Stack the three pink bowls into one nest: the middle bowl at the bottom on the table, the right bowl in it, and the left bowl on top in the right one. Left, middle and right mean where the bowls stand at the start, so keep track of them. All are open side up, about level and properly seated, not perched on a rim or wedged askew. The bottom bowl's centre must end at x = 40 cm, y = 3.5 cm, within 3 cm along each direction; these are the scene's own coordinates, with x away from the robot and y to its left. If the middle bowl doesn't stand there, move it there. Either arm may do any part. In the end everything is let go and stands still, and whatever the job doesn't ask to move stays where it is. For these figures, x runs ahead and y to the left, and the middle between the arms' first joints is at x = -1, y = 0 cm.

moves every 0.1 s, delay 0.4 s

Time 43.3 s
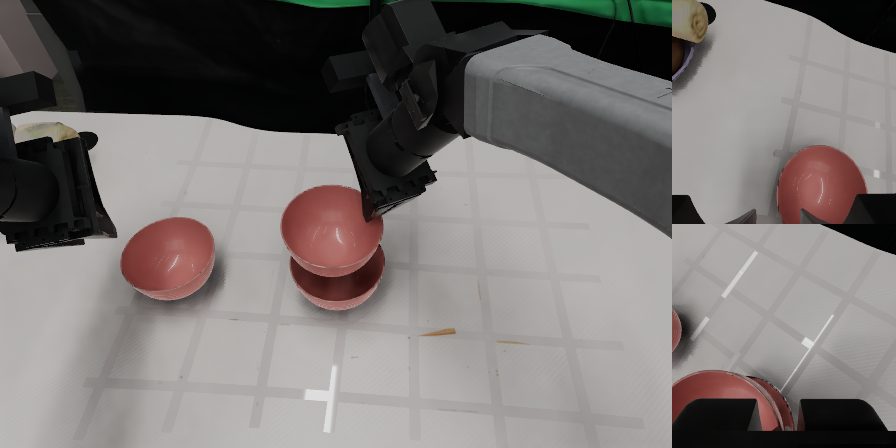C550 R509611350462585535585518550003 L435608339500576564598488515037

R503524496495500498497 L502518495495498499500
R503523496495500498497 L502519494494498499500
R502520496495500498497 L502516495495499499500
R502513498497500499497 L501510497497499499500
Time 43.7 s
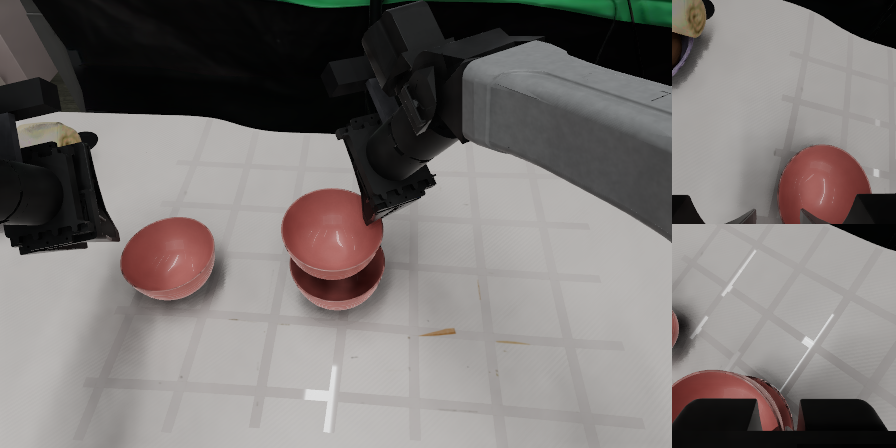C550 R509612350462586535585518550003 L435609339500577564598488515037

R501505499 L500504498
hold
R500498501
R500498501
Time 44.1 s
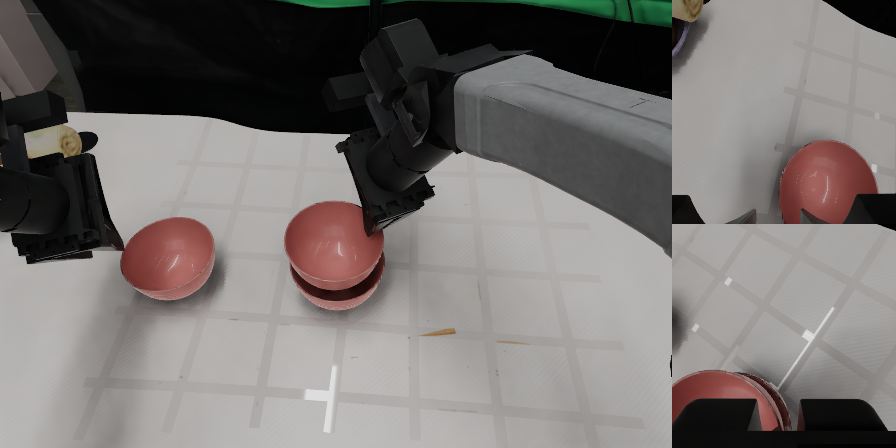C550 R510617349463587531585518549003 L435613338500579561598487517037

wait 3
L502509504
L503518507
L504525508
L506528506
L507522506498501500490
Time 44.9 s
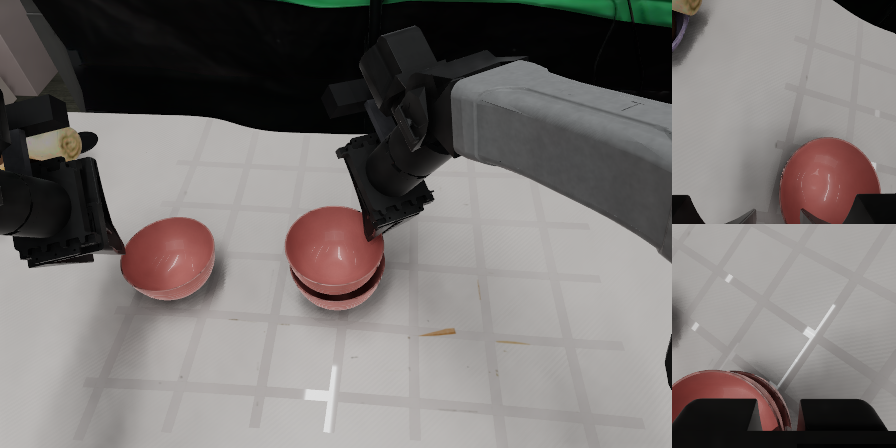C550 R510618348463588531585519549003 L435614338500580561598487517037

L506515506499501500490
R500499500500500500521 L505508504499501500473
R500499501500500500521 L505503502500501500474
R500499501500500500517 L505501502500501500486
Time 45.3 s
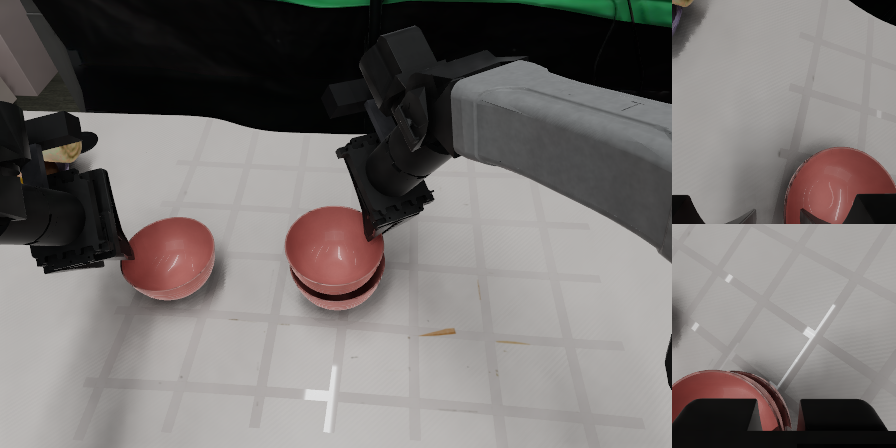C550 R510618348463588531585519549003 L435622341500580561597487518032

L505500501
L505501501
L504501501
L504500501
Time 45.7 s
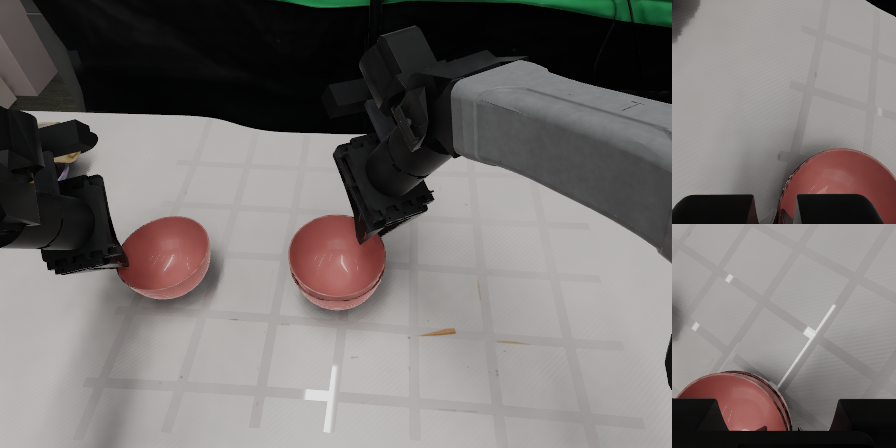C550 R510618348463588531585519549025 L435624342500580560597487518002

R500493501 L503496500
R500488501 L502491500
R499477502 L502481500
R498469504 L501471502
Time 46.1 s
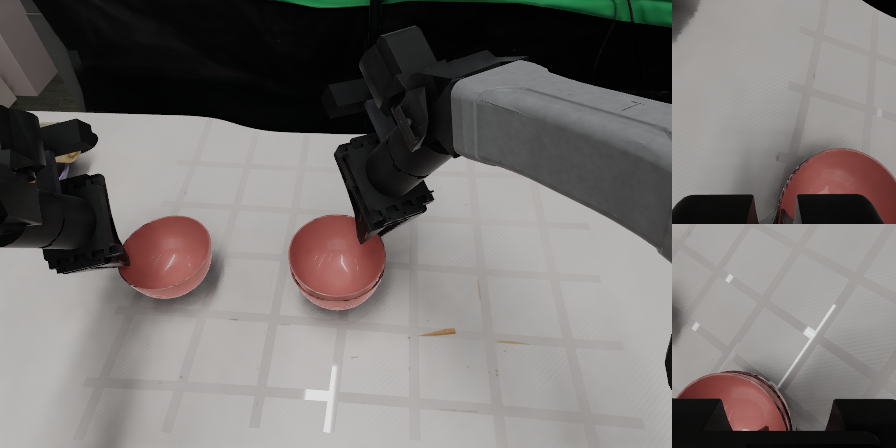C550 R510618348463588531585519549024 L436624342500580560598487518002

R498467505 L499461506503501501498
R498468505503500501500 L497452511506501502498
R498480504 L496455514509500502498
R499490504 L496461515510500502498
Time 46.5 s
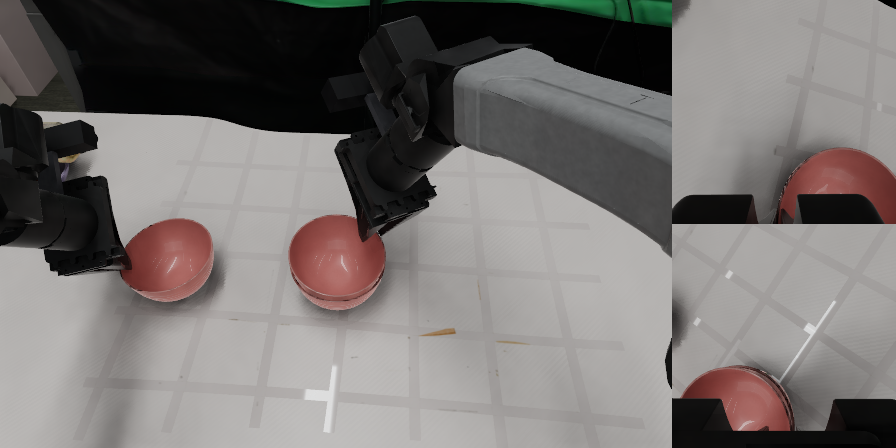C550 R510615347464589529585519549024 L437624340501582557597487518003

R500498502 L497467512509500502498
L497470511508501502498
L497470511508501502498
L497470511509501501498
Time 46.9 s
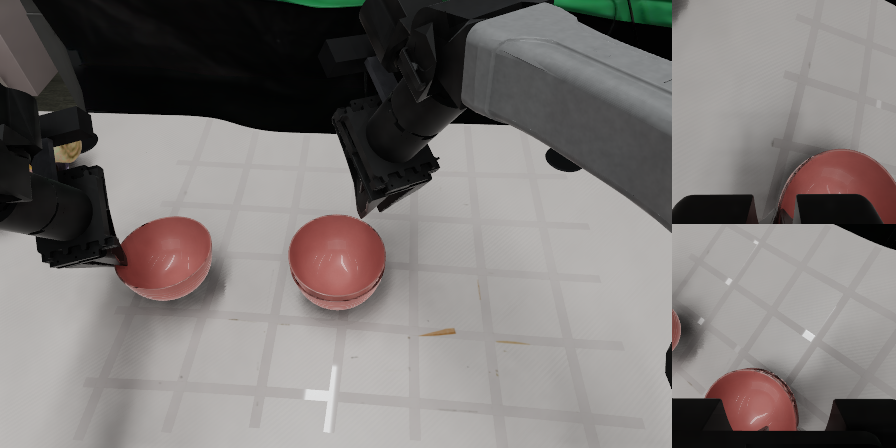C550 R510606348463588531585519549024 L437620339501584554597487518002

L498474510508500501498
L498483506505500501498
L498494503
hold
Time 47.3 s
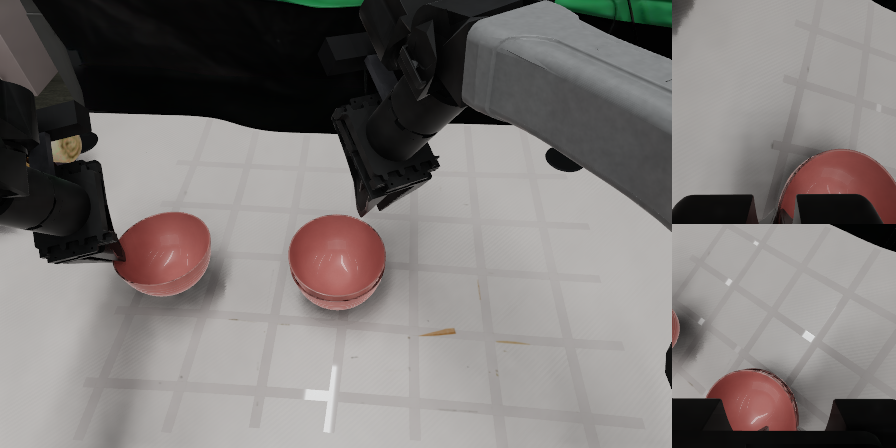C550 R510606349463588531585519549024 L437618340501583555598487518002

L499503499
L499503499
L499503499
L499503499
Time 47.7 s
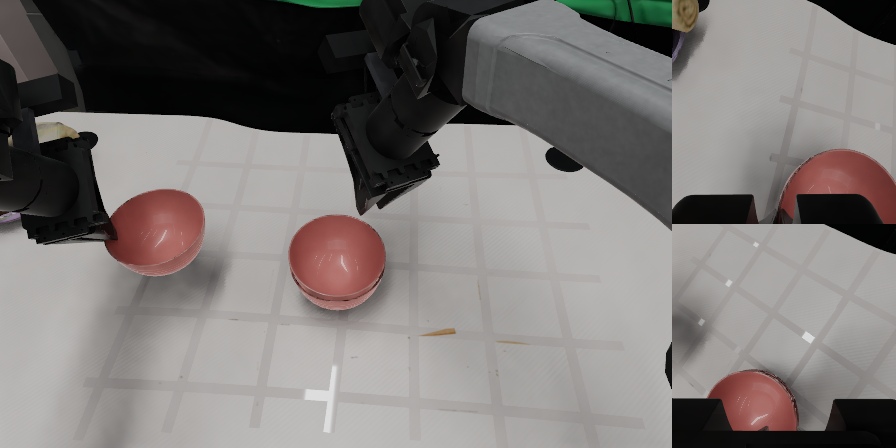C550 R510605349463587531585519549024 L436612342499580560598488517002

L499503499
L499503499
L499503499
L499503499
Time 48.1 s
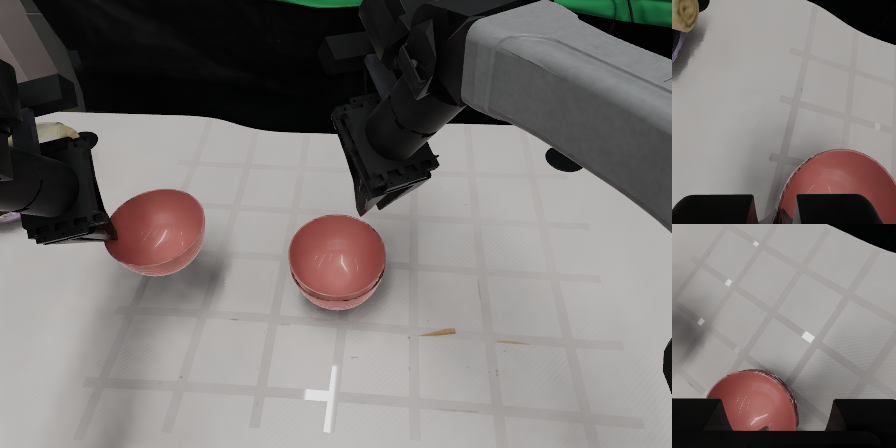C550 R510606349463588531585519549024 L436612342499580560598488517002

L500503499
R508495500 L510496499499503500498
R515491500 L520489499499506499498
R521486500 L531480501500510499498
R526481501 L539470507503512499498
R524477501503500503500 L537469507504512499498
R523473498504499503500 L539471506503512499498
R522469493504498504500 L541472504503512498498
R524468491504498504500 L546472505503513498498
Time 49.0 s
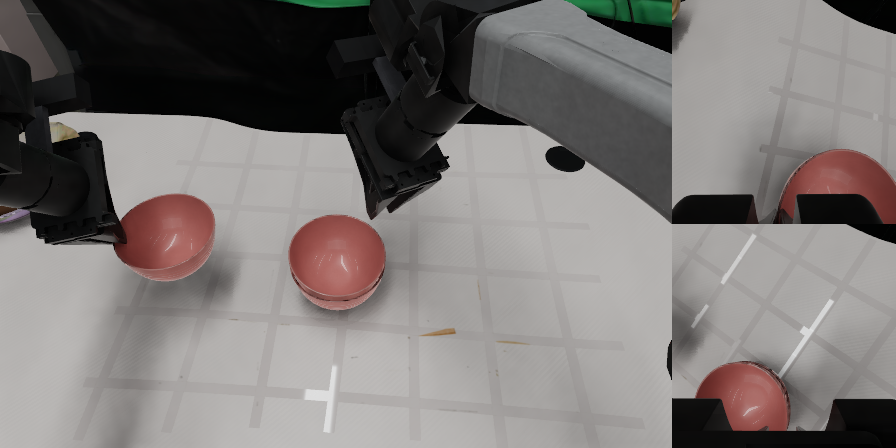C550 R514607348465589528586518548024 L441610341503582557598488513002

R519473491503498503500 L536479504503510498498
R521479488502498502500 L537485503502510497498
R522483487501498502500 L539491501500511497498
R526483486501498502500 L547491502500512497498
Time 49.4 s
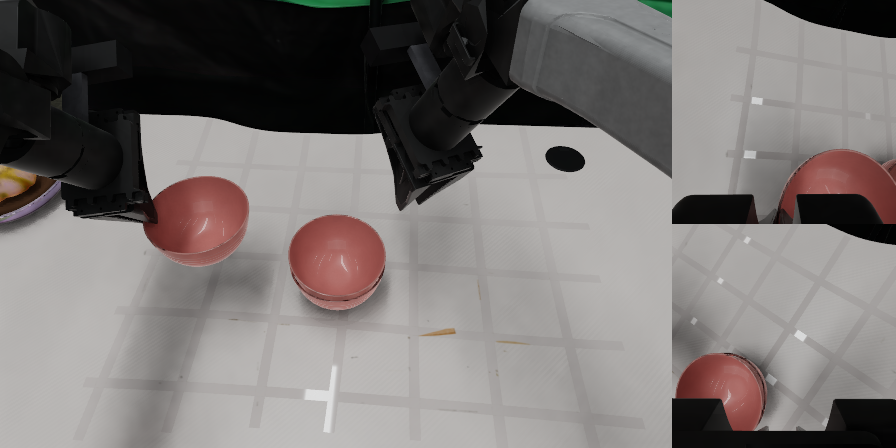C550 R522603350465589529586518548024 L453603342509582557599488501002

R521483488502498503500 L540495503500510497498
R521483487502498503500 L540501502498510497498
R521484484502498502500 L541506501497510498498
R524485482501498502500 L548506502497512498498
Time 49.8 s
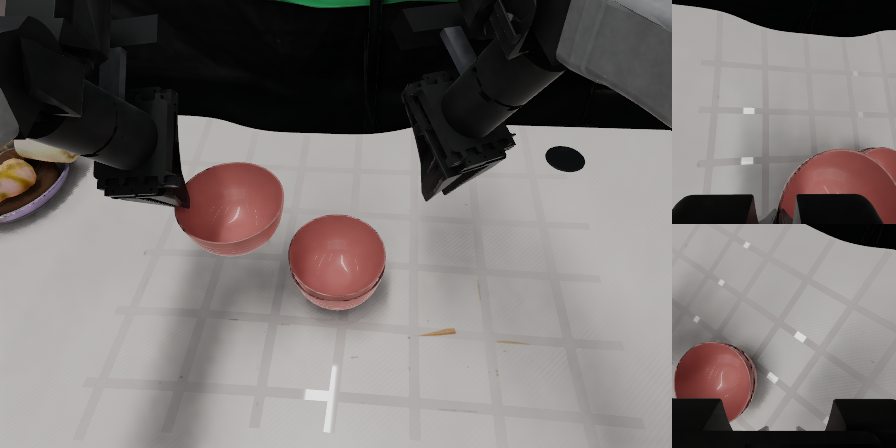C550 R529600349465589529586518548024 L464597342516580557599487491002

R519486485502499502500 L540505501497510498498
R521485485502498502500 L535514501497510497498
R522486484502498502500 L531523501498510497498
R524487484502498502500 L532530501498511498498
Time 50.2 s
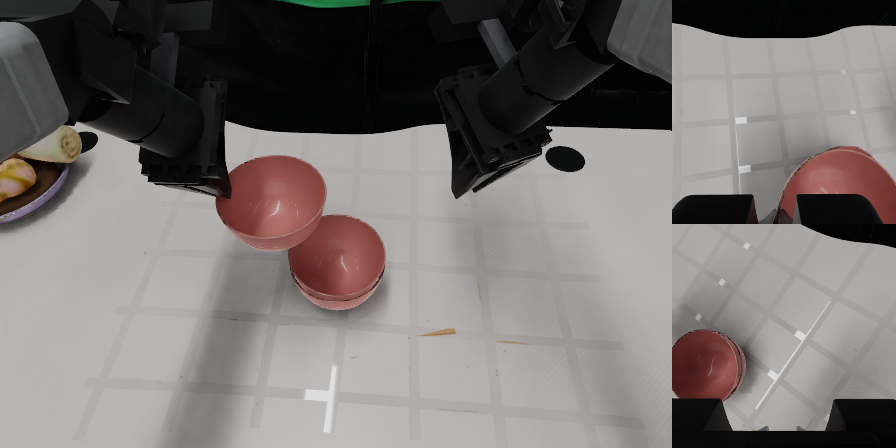C550 R537597347464589529586519548024 L476596343523580556597487480002

R517488486502499502500 L525528496496509499498
R513488486502498502500 L515535491493506500498
R510489486501498502500 L508536492494504500498
R510490486501498502500 L505537492494503500498
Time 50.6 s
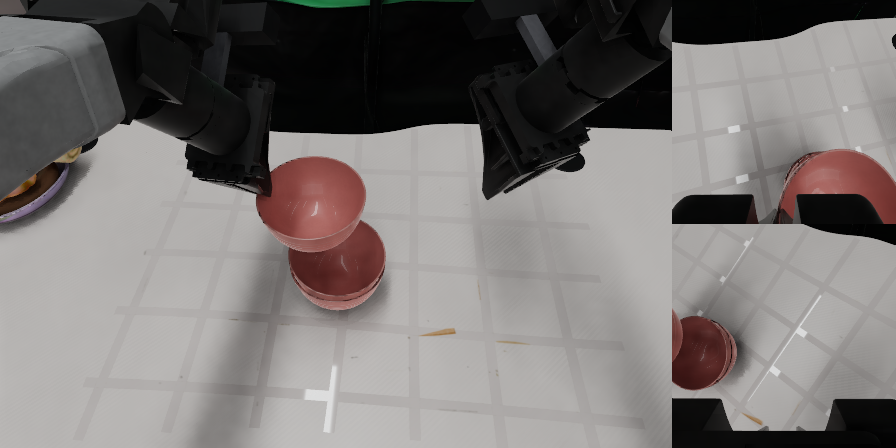C550 R544595345464588530586519548024 L486597345529578555594486470002

R510490488502499502500 L505536491494503500498
R509490488502499502500 L505533492494503500498
R505490488 L505527492494503499498
R505490488 L505525492494503499498
